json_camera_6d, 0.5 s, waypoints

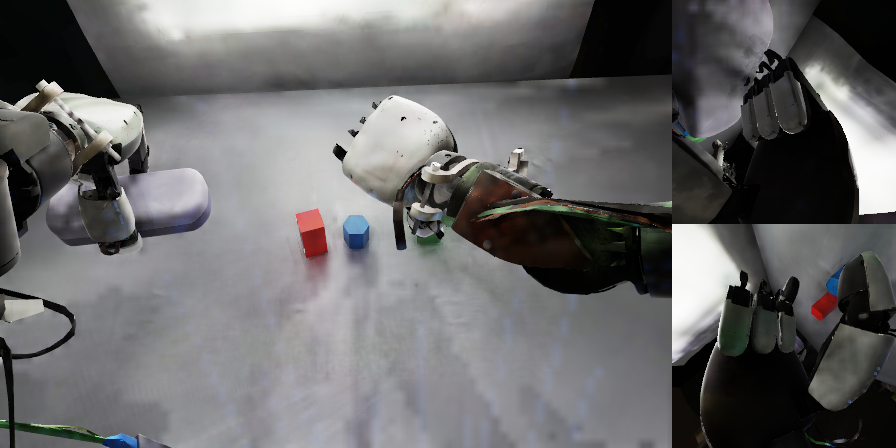R 69 -37 505, 2 27 96, 67 71 -21, 52, tips 16 106 82, 17 29 89, 22 76 16, 40 75 8, 57 72 -1. L -221 -13 467, 42 49 77, -11 -81 58, 65, tips 31 -114 76, 33 -21 79, 18 -74 12, 32 -73 -2, 46 -74 -15. Camera 483, -5 -57 -82
{"right": {"position": [0.069, -0.037, 0.505], "rotation": [0.741, -0.649, 0.170, 0.671, 0.710, -0.212], "gripper": 0.052, "thumb": [0.016, 0.106, 0.082], "index": [0.017, 0.029, 0.089], "middle": [0.022, 0.076, 0.016], "ring": [0.040, 0.075, 0.008], "little": [0.057, 0.072, -0.001]}, "left": {"position": [-0.221, -0.013, 0.467], "rotation": [-0.901, 0.328, 0.283, -0.113, -0.809, 0.577], "gripper": 0.065, "thumb": [0.031, -0.114, 0.076], "index": [0.033, -0.021, 0.079], "middle": [0.018, -0.074, 0.012], "ring": [0.032, -0.073, -0.002], "little": [0.046, -0.074, -0.015]}}

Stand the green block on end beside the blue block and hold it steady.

{"right": {"position": [0.098, -0.041, 0.509], "rotation": [0.294, -0.955, -0.044, 0.953, 0.296, -0.070], "gripper": 0.059, "thumb": [0.016, 0.106, 0.082], "index": [0.017, 0.029, 0.089], "middle": [0.022, 0.076, 0.016], "ring": [0.040, 0.075, 0.008], "little": [0.057, 0.072, -0.001]}, "left": {"position": [-0.221, -0.013, 0.468], "rotation": [-0.901, 0.327, 0.285, -0.111, -0.809, 0.577], "gripper": 0.022, "thumb": [0.031, -0.114, 0.076], "index": [0.033, -0.021, 0.079], "middle": [0.018, -0.074, 0.012], "ring": [0.032, -0.073, -0.002], "little": [0.046, -0.074, -0.015]}}
